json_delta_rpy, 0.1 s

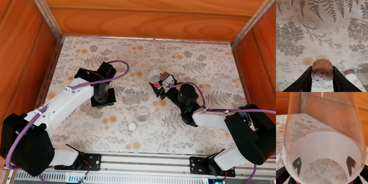R 371 -39 137, 74 65 -15, 67 -72 21, 68. L 251 188 98, 5 -7 -100, 25 -96 8, 28. Camera -4 50 779, 43 0 -90, 3 -100 2

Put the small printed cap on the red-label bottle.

{"right": {"position": {"x": -2.2, "y": 2.2, "z": -0.3}, "rotation": {"roll": -0.7, "pitch": -0.9, "yaw": 0.1}, "grip": 0.63}, "left": {"position": {"x": 1.9, "y": -4.9, "z": 7.3}, "rotation": {"roll": -0.6, "pitch": -0.8, "yaw": 0.4}, "grip": 0.19}}
